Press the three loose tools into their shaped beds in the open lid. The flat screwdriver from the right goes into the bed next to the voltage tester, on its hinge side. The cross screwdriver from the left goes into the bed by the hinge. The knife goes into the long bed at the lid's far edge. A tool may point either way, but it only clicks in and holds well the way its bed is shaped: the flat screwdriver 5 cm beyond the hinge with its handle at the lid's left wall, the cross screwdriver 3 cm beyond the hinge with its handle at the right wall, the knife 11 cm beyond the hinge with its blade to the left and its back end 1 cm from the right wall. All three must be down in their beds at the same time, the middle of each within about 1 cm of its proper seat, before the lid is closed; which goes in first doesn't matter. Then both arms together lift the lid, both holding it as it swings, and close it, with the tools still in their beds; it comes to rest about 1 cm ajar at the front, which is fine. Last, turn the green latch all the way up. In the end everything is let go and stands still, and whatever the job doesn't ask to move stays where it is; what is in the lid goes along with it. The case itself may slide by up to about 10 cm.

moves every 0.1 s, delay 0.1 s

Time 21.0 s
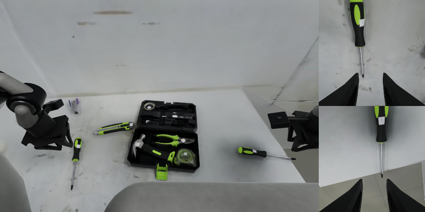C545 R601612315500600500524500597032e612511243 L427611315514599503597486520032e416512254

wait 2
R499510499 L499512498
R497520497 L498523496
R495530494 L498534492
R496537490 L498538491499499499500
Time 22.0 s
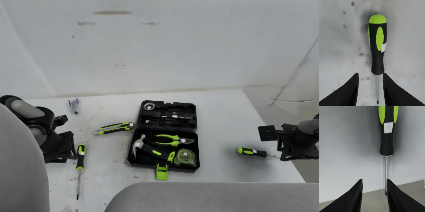C545 R599626313499600500523500597032e614516250 L425628312513599503597486522032e415517259

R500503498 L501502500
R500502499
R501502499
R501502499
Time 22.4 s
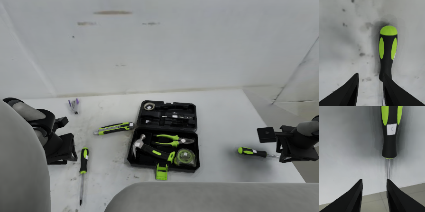C545 R599627313499600500523500597032e614516250 L425628312514599503597486521032e415517260

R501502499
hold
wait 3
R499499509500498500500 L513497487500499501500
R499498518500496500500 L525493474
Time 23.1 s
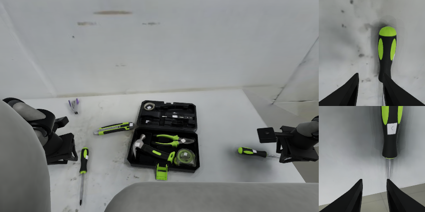C545 R599627313500600500524500597032e614517252 L427629312513599504597486521032e415517259

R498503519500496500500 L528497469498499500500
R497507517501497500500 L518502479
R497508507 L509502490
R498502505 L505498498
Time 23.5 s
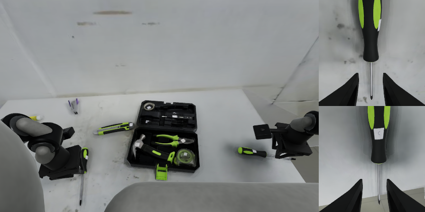C545 R602633316499600498520502598032e619522254 L439633295514599501596486524032e420518250

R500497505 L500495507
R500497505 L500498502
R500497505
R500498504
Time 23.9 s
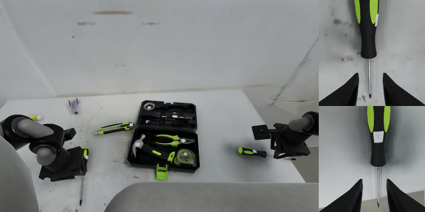C545 R598630318499600499521501598032e614519256 L435629301513599502597486522032e416515255

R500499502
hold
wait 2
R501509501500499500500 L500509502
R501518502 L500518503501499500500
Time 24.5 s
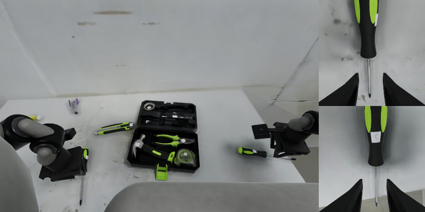C545 R599630319499600500520500598032e614520257 L436630302513599503597486522032e415515256

R501524500 L501524501
R498523498499499500500 L501523497
R498513499500499500468 L501514498499501499468
R499505499500499500468 L500506498499501499468
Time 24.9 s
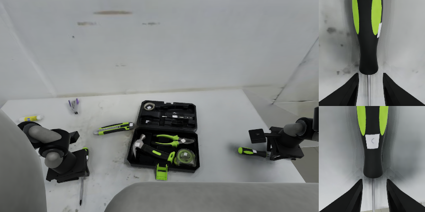C545 R599638319500600500519500598018e615523260 L436637302513599503596487524019e415518260

R500501500500500500482 L500502499500500499481
hold
hold
hold
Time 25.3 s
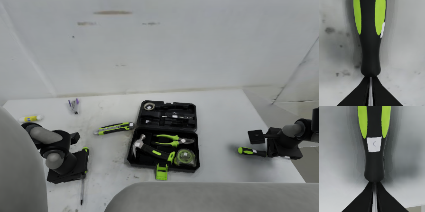C545 R599638320500600500518500598004e615524260 L436637302513599503596487524004e415519260

hold
hold
L500501498
L500501498
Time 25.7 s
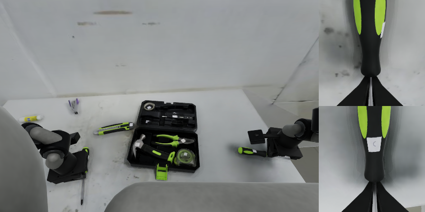C545 R599638320500600500518500598004e615523259 L436637302514599504596486524004e416517259

hold
R500484499 L500483499
R500466499 L500465499
R501444506 L506444506500505501496
R502432515 L510433513501510503496
R505448539501498500496 L531446530502527504496
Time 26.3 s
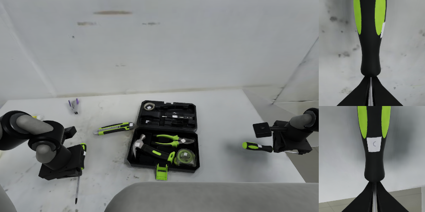C545 R604621322500600499517501599004e618521256 L443621298514599499598487515004e424513254

R506468559502497500496 L548462547503540505496
R504491554 L563483542499547503496
R498502536498497501496 L564492535496548502496
R498504516498498501496 L562496535495547501496
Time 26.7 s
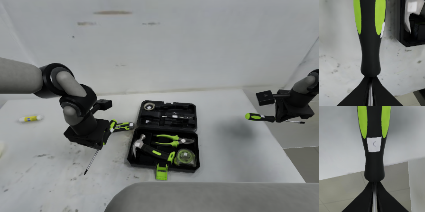C545 R606616340500600500515500599004e617521260 L463614313509599493592489461004e432509267

R498500506 L562495537496547500496
R498499499 L563496535495547499496e541507551
R498498500 L562496534494546498496e545507544
R499498499 L562494535493546497496
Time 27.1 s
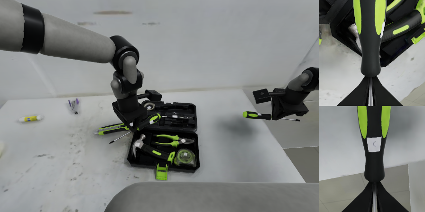C545 R606617341500600500514500599004e617522263 L490612330502598481541482411004e449512288

R499498499 L563493536493546496496
L559502533494542495496
L553510531495539495496
L531525515496522497496
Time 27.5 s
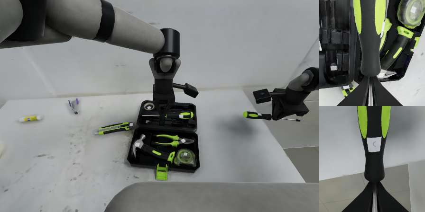C545 R606617341500600500514500599004e617522263 L510614343496596474488473404004e464517298

L513534502498507499496
L502523498e498518507
L498508503e496508502
L500497504
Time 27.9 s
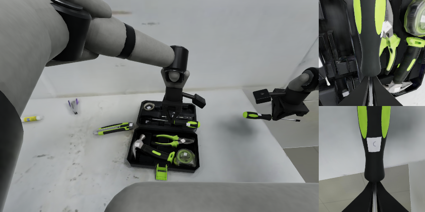C545 R606617341500600500514500599004e617522263 L512622342495595471484470406004e468523302

L501496503
L501497503
L501497503
L500497503
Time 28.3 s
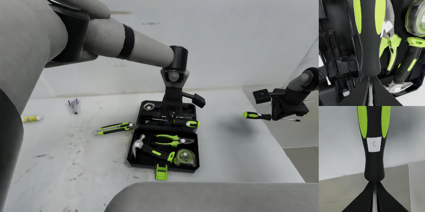C545 R606617341500600500514500599004e617522263 L512622342495596471484471406004e467523302

L500498502
hold
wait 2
L496512506500497500496
L491524512500494500496
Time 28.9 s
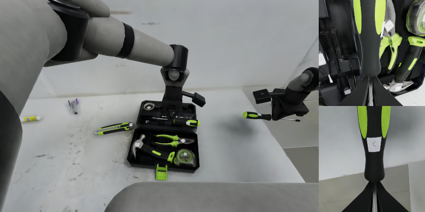C545 R606617341500600500514500599004e617522263 L511623345496596472486472405004e467525303

L491533509500495500496
L496533501
L502526497
L503521497
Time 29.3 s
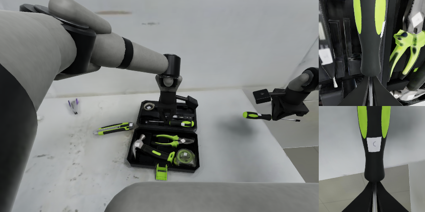C545 R606617341500600500514500599004e617522263 L510632347498596473490473404004e467531304

L500512501499501500514
L498510501499500500509
L500493499499500500506
L504474498
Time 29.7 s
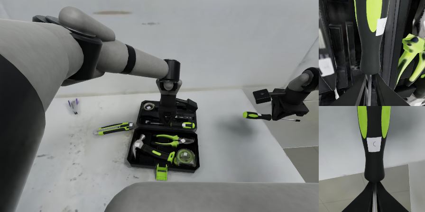C545 R606617341500600500514500599004e617522263 L509634348498596473490473404013e469532305

L523476498499501501493
L539488499499500501493
L540505494498501500492
L531514490497502499500e516518506
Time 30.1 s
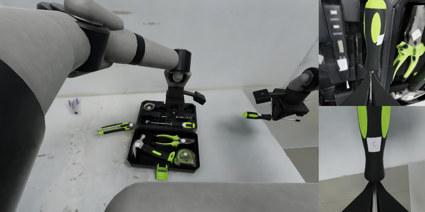C545 R606616341500600500514500599004e617522263 L521627349497597475489474404000e473530305

L511518494e505518504
L499518497
L498512496
L497509496
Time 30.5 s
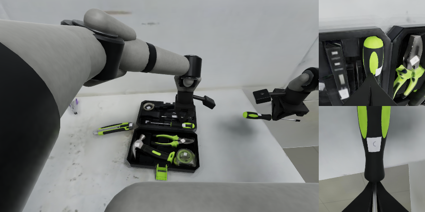C545 R606616341500600500514500599004e617522263 L524631348498596474489474404000e477534306

L497508495
L497508495
L497507495
L497507495
L497507495
L497507495
L497507495
L497507495
L497507495
L497507495
L498507495
L498491495
L497475495
L482459495500499501514
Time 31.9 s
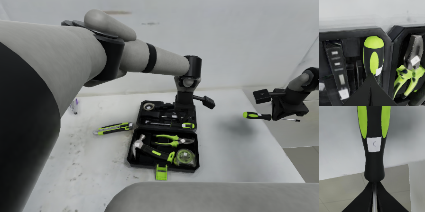C545 R606616341500600500514500599004e617522263 L524629347497596472488472405000e474531305

L466450502504496501508
L444466504507493501516
L433485504508492501509
L427499500507491501517
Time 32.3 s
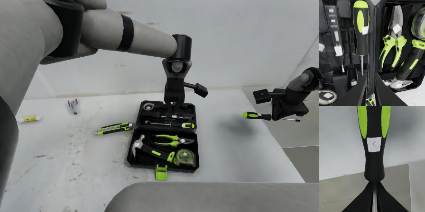C545 R606617341500600500514500599004e617522263 L503616347497598481497481402018e460519298

L430500499508491500512
L434496501509492499518e454493471
L433496501508492499512e457495469
L431500501508492500518
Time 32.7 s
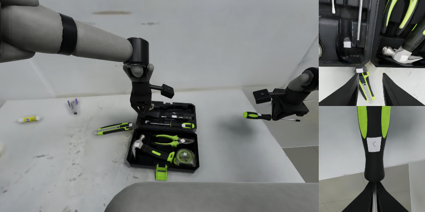C545 R606617341500600500514500599004e617522263 L476615347499600492508492401039e443516288

L432503500508493500512
L448518499506495500512
L463531500505496499506
L485539497
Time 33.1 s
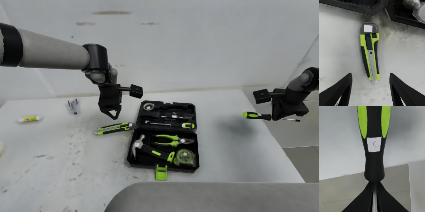C545 R606617341500600500514500599004e617522263 L457621348500600500515500401052e435518282

L496537496
L501520500
L504507501
L503500503
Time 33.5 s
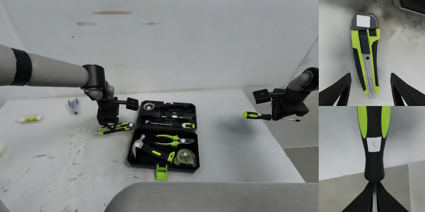C545 R606617341500600500514500599004e617522263 L456631345500600498516498401052e434523284

L502498503
L502498503
L502498503
L502498503
L501499502
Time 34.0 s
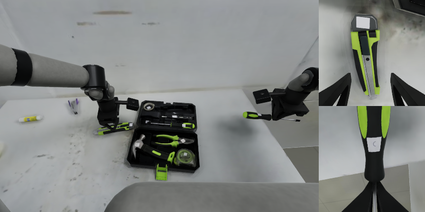C545 R606617341500600500514500599004e617522263 L456631346500600499515499401052e434524284

hold
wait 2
L501510501
L502520502
L503525499
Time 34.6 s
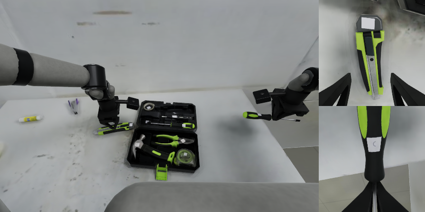C545 R606617341500600500514500599004e617522263 L456634348500600500515500401052e435526285

L503526495
L501515497499499500460
L501506498499499500460
L501501499500499500460
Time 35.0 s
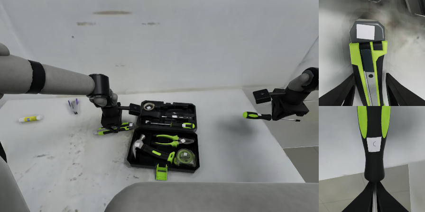C545 R606617341500600500514500599004e617522263 L457639347500600500515499401031e435529287

L500501499500500500470
L500501498499500500470
L500501497499499500470
L500501498
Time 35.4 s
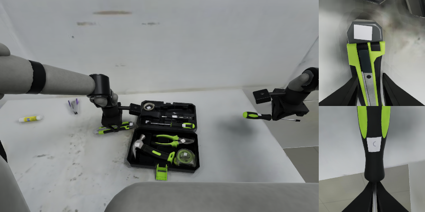C545 R606617341500600500514500599004e617522263 L457639347500600500515500401031e435529287

hold
hold
hold
L500484500
L500468500
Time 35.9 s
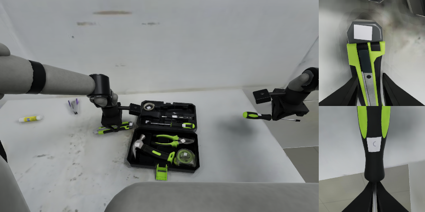C545 R606617341500600500514500599004e617522263 L457639347500600500515500401031e435527286

L507447503500501500490
L508436506
L531449512500503500490
L549467517500506500490
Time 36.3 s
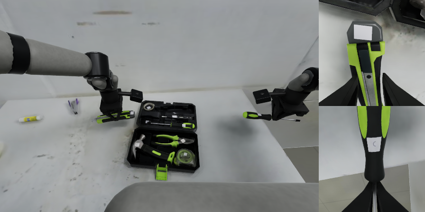C545 R606617341500600500514500599004e617522263 L464616351499600501513501401031e439519286

L565485519499508499490
L570493518499508499490e528511530
L567495521499507500490e531515530
L565499518499508500490
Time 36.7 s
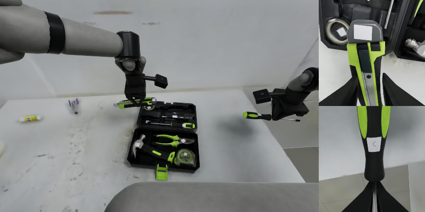C545 R606617341500600500514500599004e617522263 L491611360500600501503501400031e450520294

L565499518499508500490
L567496519499508500490
L561505517499507500490
L555516513499507500490
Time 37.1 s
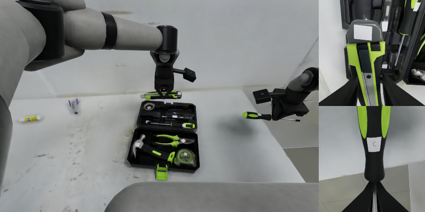C545 R606617341500600500514500599004e617522263 L512610368500600502495502400031e463525302

L530530505498504500490
L512535498
L501523498
L498509502
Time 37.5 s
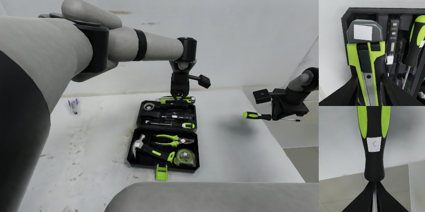C545 R606616341500600500514500599004e617522263 L521621368501600498492498400031e472531306

L499500502
L499499503
L500499503
L500499502
L499499502
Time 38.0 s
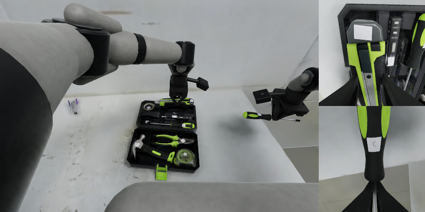C545 R606617341500600500514500599004e617522263 L520621368500600499492499400031e472533306

hold
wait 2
L500514500
L500528500
L500535497
